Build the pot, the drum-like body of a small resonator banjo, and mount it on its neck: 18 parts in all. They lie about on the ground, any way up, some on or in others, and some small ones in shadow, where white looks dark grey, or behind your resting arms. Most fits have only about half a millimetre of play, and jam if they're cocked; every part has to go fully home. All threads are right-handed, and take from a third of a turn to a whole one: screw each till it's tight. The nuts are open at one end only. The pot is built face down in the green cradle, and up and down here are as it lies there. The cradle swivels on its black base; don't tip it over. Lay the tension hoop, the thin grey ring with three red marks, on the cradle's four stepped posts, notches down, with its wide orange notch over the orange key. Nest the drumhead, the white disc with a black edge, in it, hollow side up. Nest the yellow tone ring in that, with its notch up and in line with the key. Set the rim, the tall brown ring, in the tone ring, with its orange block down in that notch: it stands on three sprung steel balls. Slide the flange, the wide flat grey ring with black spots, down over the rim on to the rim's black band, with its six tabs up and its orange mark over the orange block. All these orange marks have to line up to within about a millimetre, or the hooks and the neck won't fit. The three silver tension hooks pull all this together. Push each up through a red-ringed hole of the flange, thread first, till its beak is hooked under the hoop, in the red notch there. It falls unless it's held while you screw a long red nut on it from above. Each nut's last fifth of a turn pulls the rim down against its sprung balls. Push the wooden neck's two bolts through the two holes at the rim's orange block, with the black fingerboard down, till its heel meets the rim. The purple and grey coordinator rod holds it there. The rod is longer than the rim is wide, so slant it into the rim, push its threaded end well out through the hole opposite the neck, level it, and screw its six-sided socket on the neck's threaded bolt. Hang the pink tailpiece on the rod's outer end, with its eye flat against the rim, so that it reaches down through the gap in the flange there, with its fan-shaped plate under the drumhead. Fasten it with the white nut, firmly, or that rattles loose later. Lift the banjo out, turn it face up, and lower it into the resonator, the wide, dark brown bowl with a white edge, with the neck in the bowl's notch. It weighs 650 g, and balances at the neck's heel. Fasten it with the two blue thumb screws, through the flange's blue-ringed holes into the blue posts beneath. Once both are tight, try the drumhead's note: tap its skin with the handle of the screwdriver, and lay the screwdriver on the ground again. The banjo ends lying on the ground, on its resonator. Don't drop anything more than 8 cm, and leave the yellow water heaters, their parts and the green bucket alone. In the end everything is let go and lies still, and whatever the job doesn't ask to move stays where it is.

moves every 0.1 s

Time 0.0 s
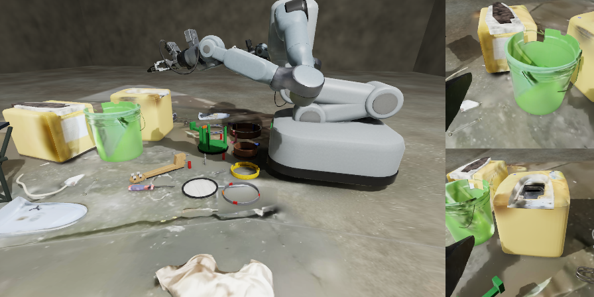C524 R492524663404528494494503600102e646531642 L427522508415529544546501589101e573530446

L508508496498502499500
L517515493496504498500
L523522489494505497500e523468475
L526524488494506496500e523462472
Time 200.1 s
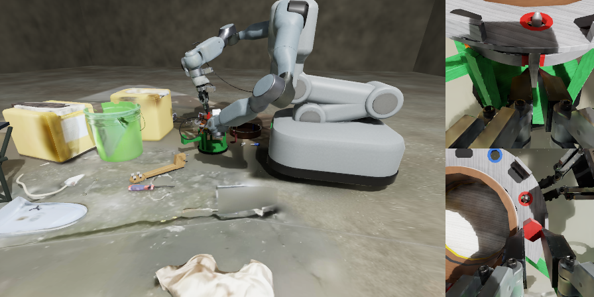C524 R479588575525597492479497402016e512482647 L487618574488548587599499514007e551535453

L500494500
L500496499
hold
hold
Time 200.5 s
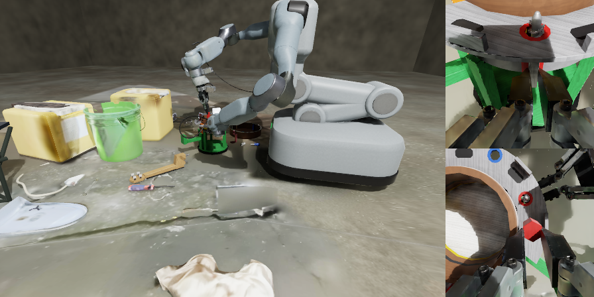C524 R479588575525597492479497402016e512482647 L488616574488547587599500514007e551534452

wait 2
R508500498 L499500500502499500493
R516500497 L499499501503499500493
R520502497 L500500501
R517503497 L500498500
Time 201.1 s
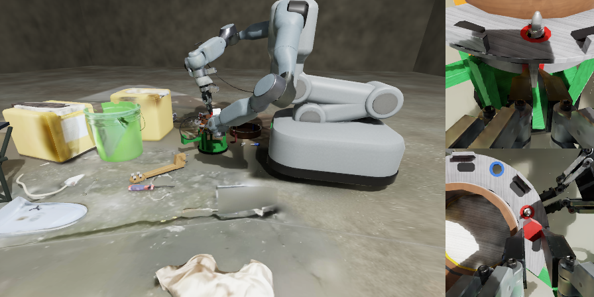C524 R485588574525597492479498402016e512482649 L487616574487545588599499515007e551534452

R512503497e500494502 L500498500
R507506499e499495499 L500497500
R502507501 L500498501
R501508499 L500497501
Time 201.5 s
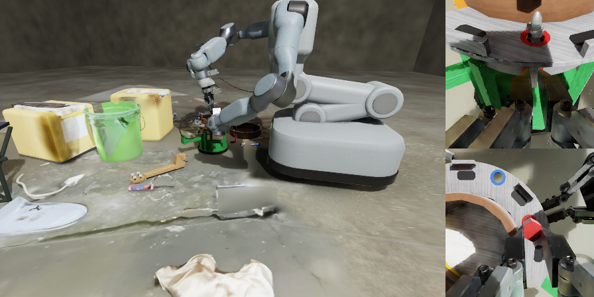C524 R487590574525597492479497402016e512481649 L487615574487545588599499515007e551534452

R501506499 L500498500
R501506499
R500507499
R500509499
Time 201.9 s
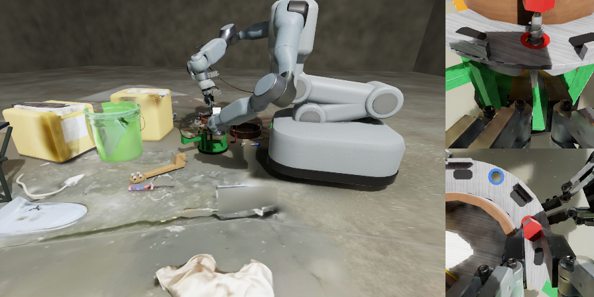C524 R487592574525597492479497402016e512482649 L487615574487545588599499515007e551534452

R500507500
R500503500
hold
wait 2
R500502499
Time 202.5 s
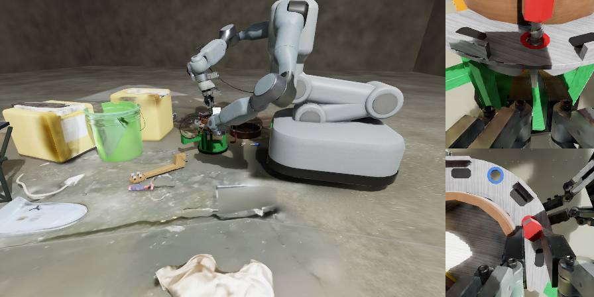C524 R487594574525597492479497402016e512483648 L487615574487545588599499515007e551534452

R501503498
R501503499
hold
hold
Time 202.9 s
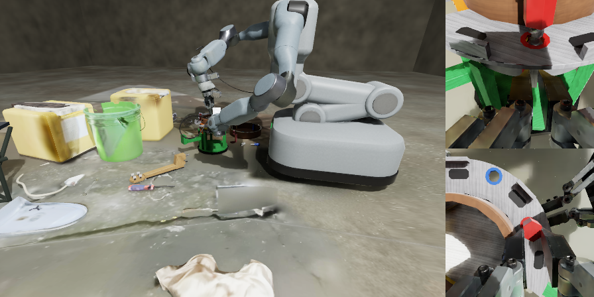C524 R488595573525597492479497402016e512483648 L487615574487545588599499515007e551534452

hold
hold
hold
R500502500
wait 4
R500501500
R500502500
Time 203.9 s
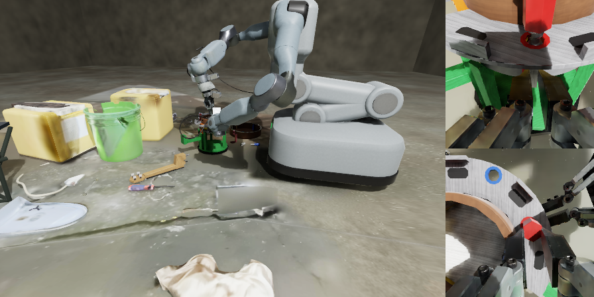C524 R488595573525597492479497402016e512484648 L487615574487545588599499515007e551534452

R500503500
R500504500
R500503500
hold
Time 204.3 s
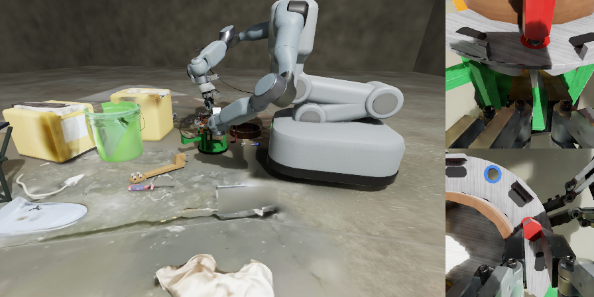C524 R488597573525597492479497402016e512485648 L487615574487545588599499515007e551534452

hold
hold
R501501500
R501502500
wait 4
R500501500500509499506
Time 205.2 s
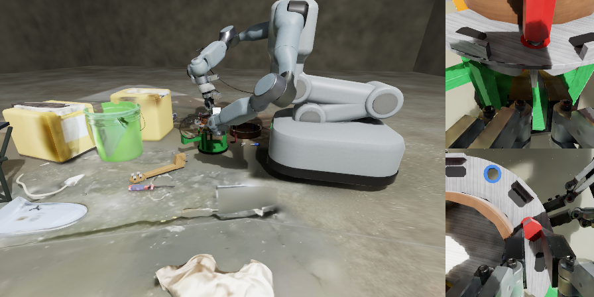C524 R488597573525597492479497402016e512485648 L487615574487545588599499515007e551534452

R500501500500518499500
R500500501500523499500
R500500501501524499500
R500500501501525499500
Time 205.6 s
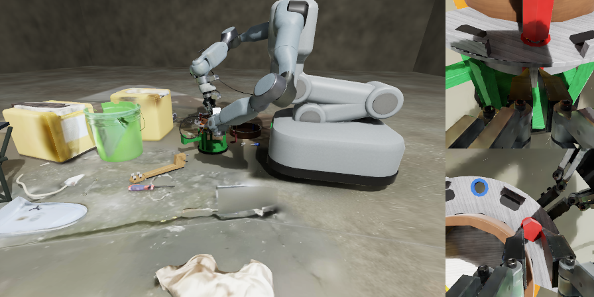C524 R488597573522596485447499415016e515487653 L487615574487545588599499515007e551534452

R499499501501525499500e513511517
R499500501500525499500e514513518
R500500501500525499500
R500500502500525500500
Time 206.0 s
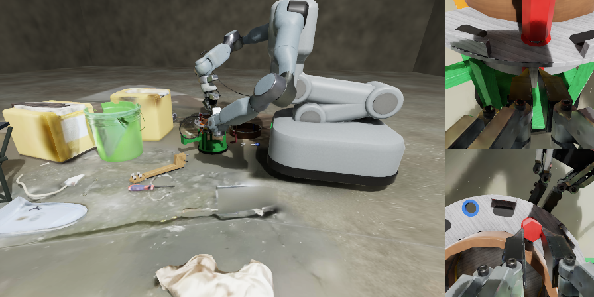C524 R488597573517596478420500440016e520491659 L487615574487545588599499516007e551534452

R499500502500525500500
R499500502500525500500
R499500502500525500500
R500500502500525500500
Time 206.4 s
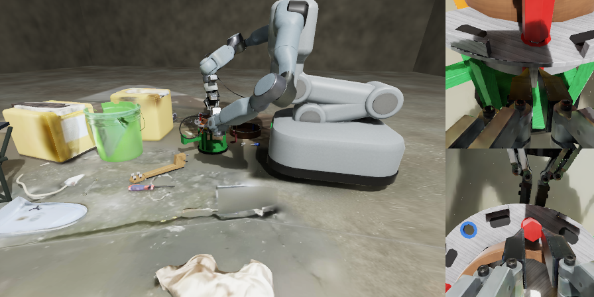C524 R488597573509596474404501472016e525493665 L487615574487545588599499516007e551534452

R500500502501525500500
R500500502501523500500
R500500502500520500500
R499500506502518501500
